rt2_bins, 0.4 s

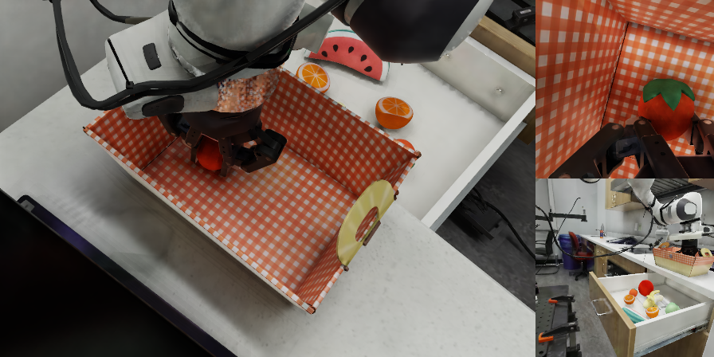R 772 1 19, 6 -13 -99, -40 91 -15, 32. Camera 921 239 519, -32 -32 -89, -74 67 2

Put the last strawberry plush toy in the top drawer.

0 118 134 187 128 128 127 255
